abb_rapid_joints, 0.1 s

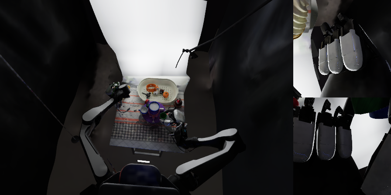R joints -52 -56 36 56 73 -56, 401 -112 106, 41 89 -17, -91 42 0, 47, tips 35 108 73, 37 35 78, 22 74 7, 37 72 -7, 50 71 -23. L joints 11 -87 102 52 78 -49, 583 200 65, 42 -40 -81, 32 91 -28, 78, tips 20 -123 81, 20 -19 83, 19 -76 9, 34 -74 0, 49 -77 -18. Camera -94 -8 1162, 52 1 -86, 4 -100 1
T_ROB_R: MoveAbsJ [-52.4,-56.0,35.8,55.9,73.4,-56.5], vmax, fine, tool0;
T_ROB_R: g_MoveTo 46.6;
T_ROB_R: Set_thumb [34.5,107.6,72.6];
T_ROB_R: Set_index [37.2,35.5,78.2];
T_ROB_R: Set_middle [21.9,74.2,6.7];
T_ROB_R: Set_ring [37.5,72.2,-6.6];
T_ROB_R: Set_little [49.6,71.5,-22.6];
T_ROB_L: MoveAbsJ [11.1,-87.3,101.6,51.8,77.9,-48.6], vmax, fine, tool0;
T_ROB_L: g_MoveTo 78.1;
T_ROB_L: Set_thumb [20.2,-123.2,80.6];
T_ROB_L: Set_index [19.8,-18.6,83.3];
T_ROB_L: Set_middle [19.0,-75.8,9.0];
T_ROB_L: Set_ring [34.4,-74.2,0.1];
T_ROB_L: Set_little [48.8,-77.2,-18.4];

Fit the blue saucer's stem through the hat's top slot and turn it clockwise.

T_ROB_R: MoveAbsJ [-54.4,-53.6,35.1,54.5,72.8,-53.4], vmax, fine, tool0;
T_ROB_R: g_MoveTo 68.6;
T_ROB_R: Set_thumb [33.7,113.5,73.2];
T_ROB_R: Set_index [36.6,30.6,79.2];
T_ROB_L: MoveAbsJ [11.1,-87.3,101.6,51.8,77.9,-48.5], vmax, fine, tool0;
T_ROB_L: g_MoveTo 74.5;
T_ROB_L: Set_thumb [20.2,-123.3,80.6];
T_ROB_L: Set_index [19.8,-18.4,83.3];
